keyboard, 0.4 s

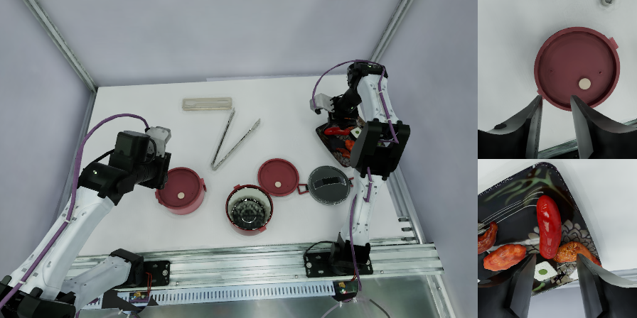R 365 800 580, -17 98 8, 0 -8 100, 48. L -235 707 323, 17 81 56, 95 1 -31, 34. Camera 876, -1 88 47, 100 1 0

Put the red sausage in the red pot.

R> r1 x1 L> r1 w1
